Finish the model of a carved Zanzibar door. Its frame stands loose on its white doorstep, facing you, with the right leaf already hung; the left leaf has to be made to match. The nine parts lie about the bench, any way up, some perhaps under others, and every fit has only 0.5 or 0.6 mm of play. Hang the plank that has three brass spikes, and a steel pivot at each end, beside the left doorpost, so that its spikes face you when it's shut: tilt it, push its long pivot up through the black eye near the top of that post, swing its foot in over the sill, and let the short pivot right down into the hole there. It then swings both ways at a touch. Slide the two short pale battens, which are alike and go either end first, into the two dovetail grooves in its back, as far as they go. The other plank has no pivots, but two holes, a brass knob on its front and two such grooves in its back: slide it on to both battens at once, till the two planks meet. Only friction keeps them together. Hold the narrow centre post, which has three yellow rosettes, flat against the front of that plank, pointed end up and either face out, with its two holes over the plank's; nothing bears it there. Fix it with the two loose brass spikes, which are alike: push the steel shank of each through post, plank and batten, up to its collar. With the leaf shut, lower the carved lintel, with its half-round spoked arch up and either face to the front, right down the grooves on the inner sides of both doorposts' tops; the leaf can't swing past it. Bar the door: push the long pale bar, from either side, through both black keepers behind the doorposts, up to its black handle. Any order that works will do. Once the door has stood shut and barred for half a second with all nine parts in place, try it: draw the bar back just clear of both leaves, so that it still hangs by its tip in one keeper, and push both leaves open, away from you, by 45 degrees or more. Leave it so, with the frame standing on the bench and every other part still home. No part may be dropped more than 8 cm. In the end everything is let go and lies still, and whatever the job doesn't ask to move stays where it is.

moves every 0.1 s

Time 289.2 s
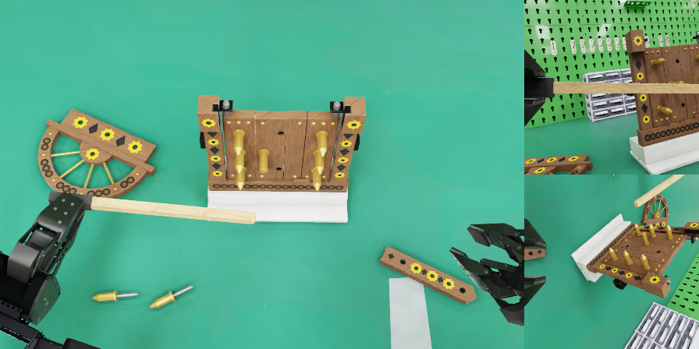C560 R559661322451559564568479571027e644596231 L443666340538502592486599503020e388606235

R520506502502507501500 L475505529499499496490
R515505501501505501500 L474504529499499496490
R512504501501505501500 L475504529500499497490
R508502500500503500500 L475504529500499497490e508513510
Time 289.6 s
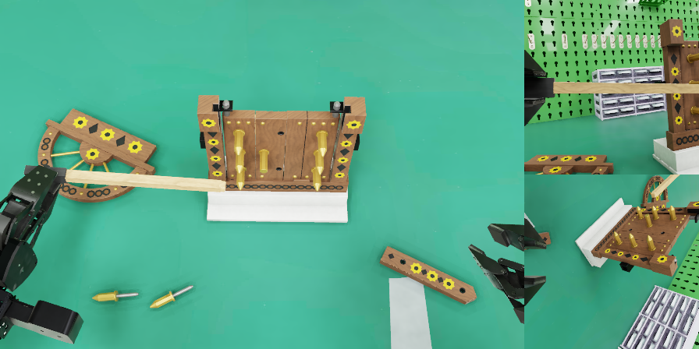C560 R564663323455557569573479565027e644595229 L433668351538501593492600502020e390609239

R504502499 L476505529499499496490e509514510
R502500500 L476506525499498496490
L484504517
L489502515500499498490
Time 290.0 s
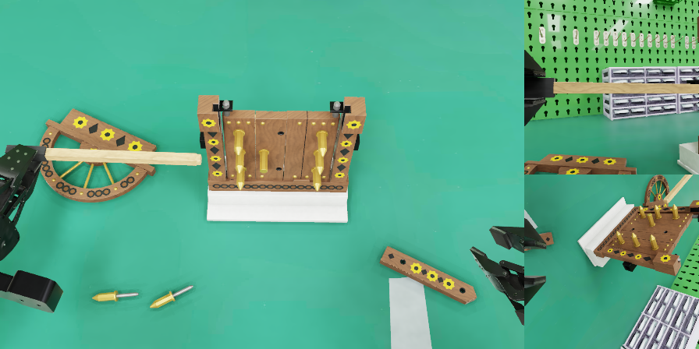C560 R564663323456558568573479565027e645594228 L426670359536501593496600501020e393613243

L491502515
L491502514500500498490
L492501512
L494501510500499498490
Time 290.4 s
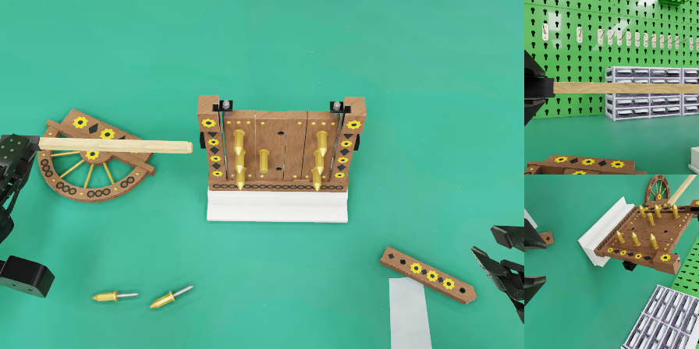C560 R564663323456558568573479565027e645594228 L422672364537500593499600500020e396615247

L498500508
L502500507
L502500507500500498490
L504500504
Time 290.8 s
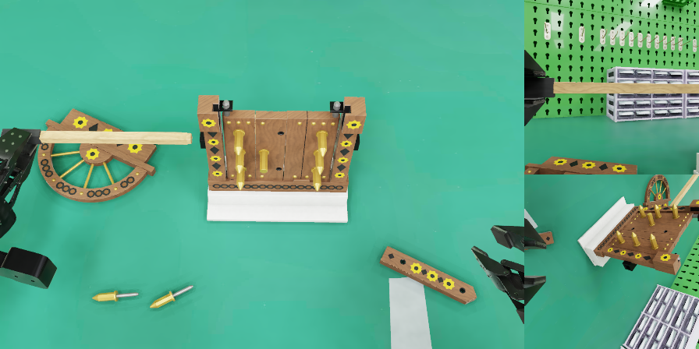C560 R565663323456558568573479565027e645594228 L423672366536500593500600500020e397616248

L506500502
L506500501
L504500500
hold
